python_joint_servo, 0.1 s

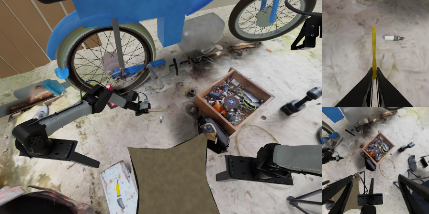R joints -14 77 98 -84 -5 -11, 272 -450 758, 46 -2 -89, -3 -100 1, 98. L joints -25 209 139 6 31 47, 407 112 41, 12 -63 -76, -98 -18 -1, 10. Camera -95 -92 1032, 48 9 -87, 10 -99 -4
right.servo_j([-0.239, 1.341, 1.713, -1.471, -0.091, -0.191])
right.gripper.move(0.098)
left.servo_j([-0.439, 3.641, 2.432, 0.101, 0.549, 0.827])
left.gripper.move(0.010)

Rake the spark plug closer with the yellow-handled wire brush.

left.servo_j([-0.468, 3.637, 2.422, 0.048, 0.515, 0.840])
left.gripper.move(0.000)
